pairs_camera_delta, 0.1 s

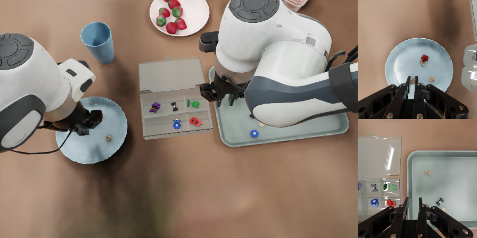R 118 -47 755, 3 35 94, 99 -12 2, 27. L -240 27 736, 0 35 94, 99 -12 5, 13. Camera 750, -1 -36 -93

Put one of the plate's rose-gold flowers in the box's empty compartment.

R: position x=+83 y=+32 z=-25 rotation rx=-1.0 ry=-1.5 rz=-0.9 grip=+1 | L: position x=+74 y=-16 z=-14 rotation rx=-0.7 ry=+0.1 rz=-1.2 grip=-13
